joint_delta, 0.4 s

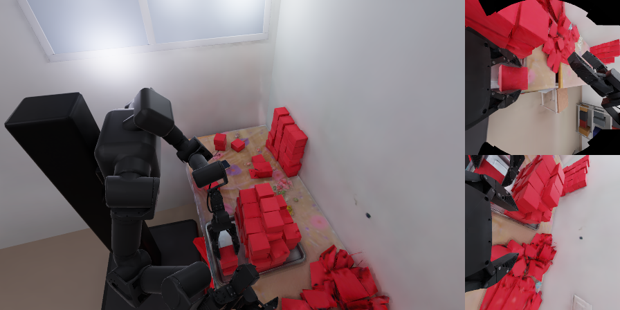R joints 13 -12 -45 -132 18 51 80, 378 -440 204, 75 31 -58, 39 -92 1, 108. L joints -34 1 -69 -108 21 69 -11, 265 -288 112, 7 -73 -68, -99 -10 1, 60. Camera 213 -674 1056, 13 70 -70, 98 -18 0

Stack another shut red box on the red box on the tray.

L468500461564556438545497
